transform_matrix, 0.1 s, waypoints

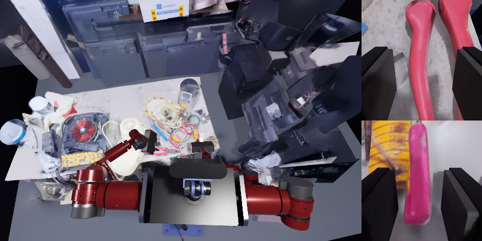R 447 -91 25, 67 6 -74, 9 -100 -1, 27. L 379 215 72, 4 -41 -91, -99 10 -9, 34. Camera -85 47 1392, 46 1 -89, 3 -100 1
right matrix: 0.738 0.090 0.668 0.447 0.063 -0.996 0.064 -0.091 0.671 -0.005 -0.741 0.025; gripper: 0.027
left matrix: -0.127 -0.991 0.039 0.379 -0.906 0.100 -0.412 0.215 0.404 -0.087 -0.910 0.072; gripper: 0.034

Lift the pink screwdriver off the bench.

right matrix: 0.740 0.074 0.668 0.448 0.051 -0.997 0.054 -0.090 0.670 -0.006 -0.742 0.025; gripper: 0.000
left matrix: -0.110 -0.993 0.038 0.378 -0.904 0.085 -0.419 0.215 0.413 -0.080 -0.907 0.071
